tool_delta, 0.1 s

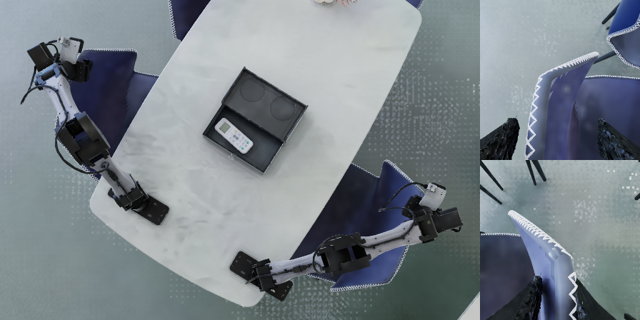R 559 1767 169, 18 84 52, 92 5 -40, 25. L -511 1744 610, 21 81 54, 96 -8 -27, 65. Camera 1835, 0 99 17, 100 0 0

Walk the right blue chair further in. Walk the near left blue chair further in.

R476505491501498505541 L504492533503495497501
